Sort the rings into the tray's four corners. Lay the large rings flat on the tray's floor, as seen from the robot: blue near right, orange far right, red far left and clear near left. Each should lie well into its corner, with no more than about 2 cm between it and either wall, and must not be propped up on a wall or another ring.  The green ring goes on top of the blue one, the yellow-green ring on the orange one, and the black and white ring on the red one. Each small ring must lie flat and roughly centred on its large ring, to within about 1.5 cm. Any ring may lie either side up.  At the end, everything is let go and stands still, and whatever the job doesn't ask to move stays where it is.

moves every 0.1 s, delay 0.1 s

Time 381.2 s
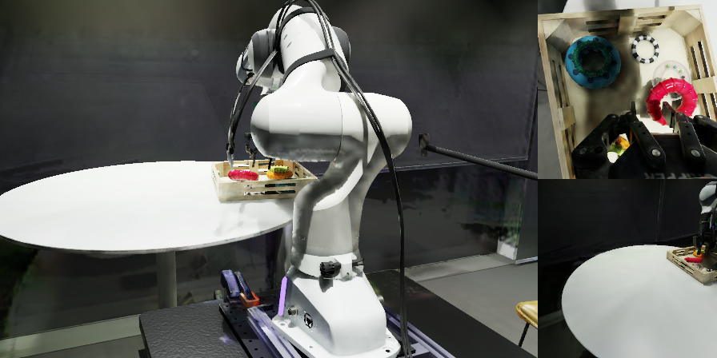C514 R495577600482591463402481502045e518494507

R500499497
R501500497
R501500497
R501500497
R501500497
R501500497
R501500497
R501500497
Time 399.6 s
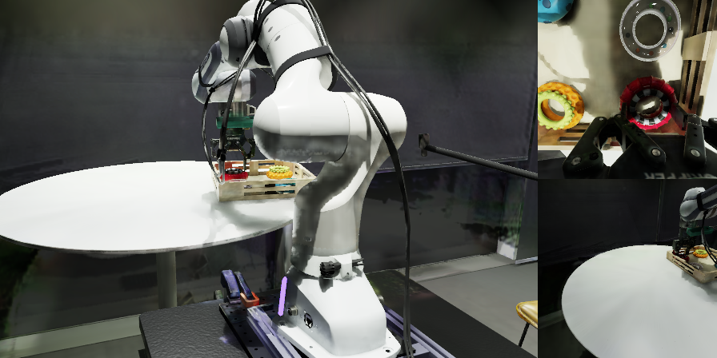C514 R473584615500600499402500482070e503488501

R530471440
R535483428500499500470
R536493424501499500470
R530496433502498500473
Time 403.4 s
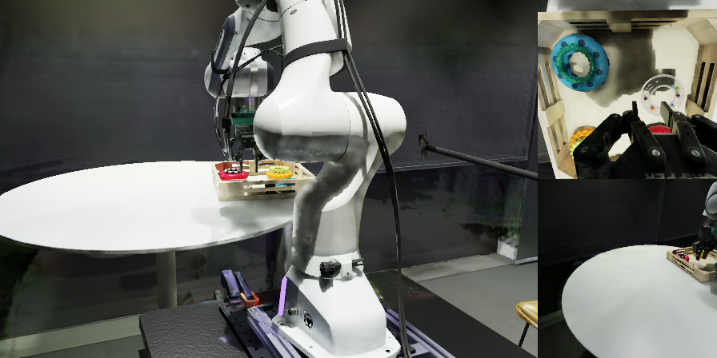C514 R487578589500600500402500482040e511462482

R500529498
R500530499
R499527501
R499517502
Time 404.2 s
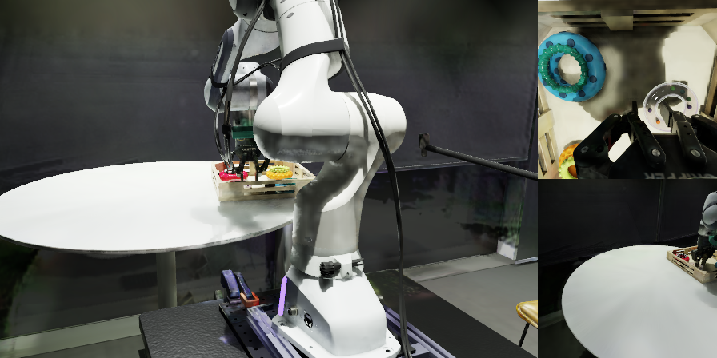C514 R487588588502600498402502481040e509466486

R498501501502500502500
R499502500502500502460
R499503498501500502460
R499498496500500502463
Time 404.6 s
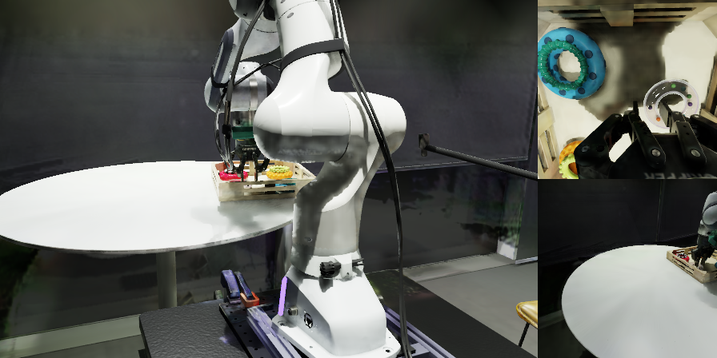C514 R487588590502600500402501482033e509466486

R499492496500500501473
R499482489500500501477
R499473481500500501477
R500474463499500501477
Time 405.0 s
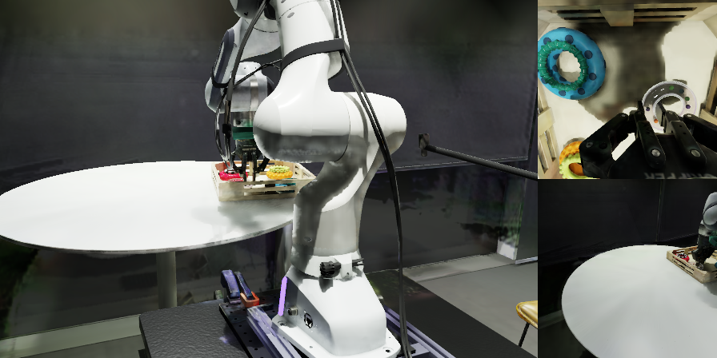C514 R487587589501600500402501482023e510465485

R501479447
R502494446
R502506453
R502511467
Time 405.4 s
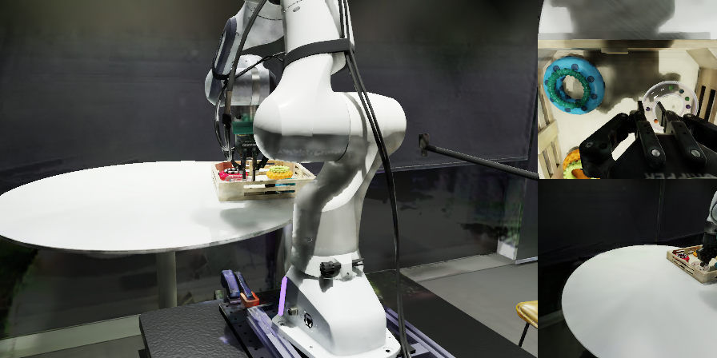C514 R487584579499600499402499481023e512459478

R502513479
R501508489
R500503494
R499499497
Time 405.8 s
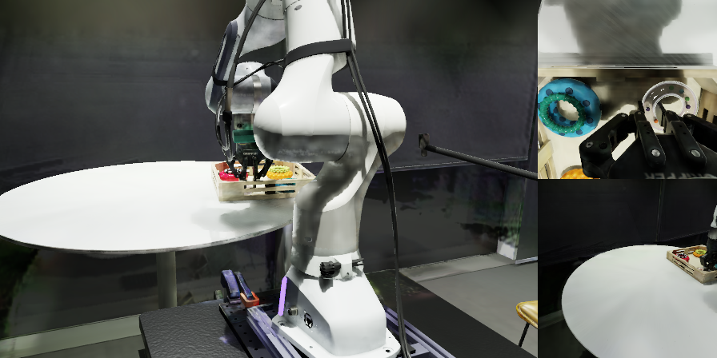C514 R488589573499600499402499480023e512458476

R499499497
R499499497
R499499497
R499499497
R499499497
R499499497
R499499497
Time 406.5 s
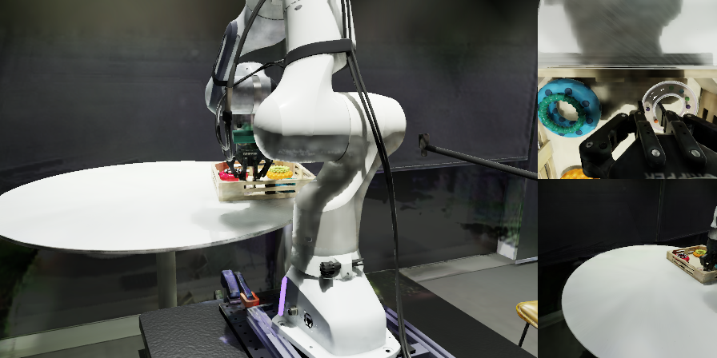C514 R488589573499600499402499481023e512458476

R500499497
R502499498
R503499499
R503499500
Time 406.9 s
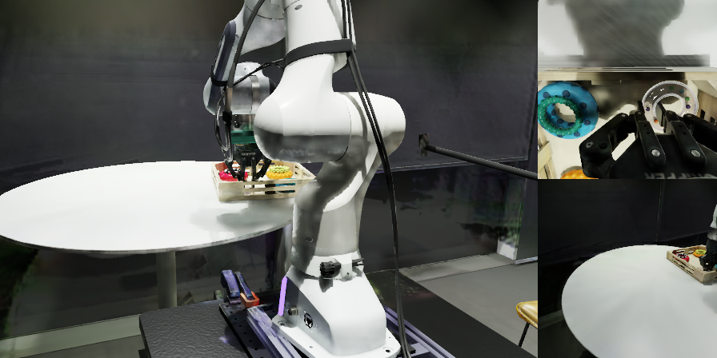C514 R487589572500600499402500482023e512457476

R502499501
R501499501
hold
hold
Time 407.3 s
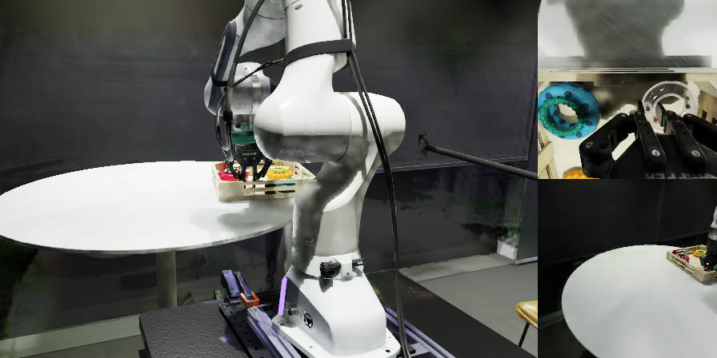C514 R488589572500600499402500482023e512457475

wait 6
R500492501500500500514
R500486501500500500512
R498469506500500500512
R497454509499500500505
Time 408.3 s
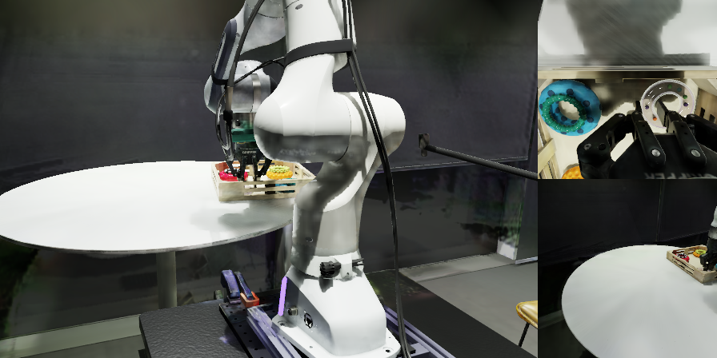C514 R487586573500600500402500482032e513457474

R494437519
R491427529
R489424539499500499540
R487427545498500499540
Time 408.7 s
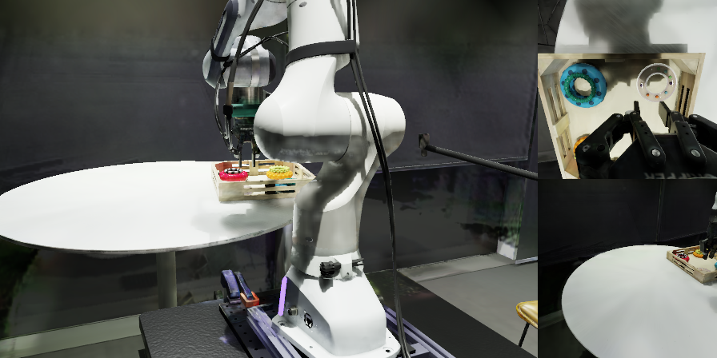C514 R486568578499600501402500481036e514454471

R486437545498500499540
R486448545498501499540
R489467537497501499532
R491482531497500499523
